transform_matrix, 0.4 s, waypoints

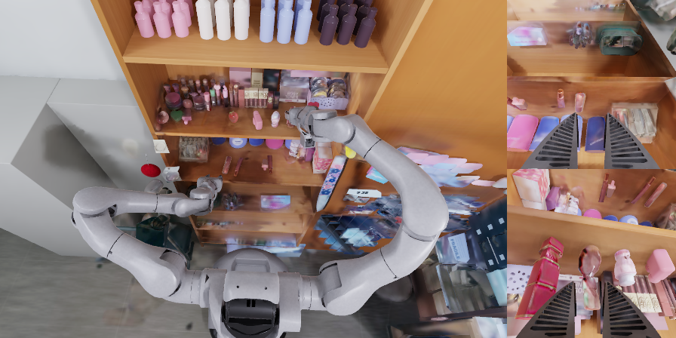R 646 -135 453, 75 14 -65, -19 98 -1, 44. L 527 194 123, 71 0 -70, 0 100 0, 44. Camera -119 4 1270, 52 1 -85, 4 -100 2
right matrix: -0.635 -0.192 0.748 0.646 -0.135 0.981 0.137 -0.135 -0.760 -0.014 -0.649 0.453; gripper: 0.044
left matrix: -0.704 0.001 0.710 0.527 0.003 1.000 0.002 0.194 -0.710 0.004 -0.704 0.123; gripper: 0.044

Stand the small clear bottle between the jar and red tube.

right matrix: -0.633 -0.193 0.750 0.523 -0.134 0.981 0.140 -0.163 -0.763 -0.012 -0.647 0.474; gripper: 0.045
left matrix: -0.705 0.000 0.709 0.527 0.004 1.000 0.004 0.194 -0.709 0.006 -0.705 0.123; gripper: 0.045
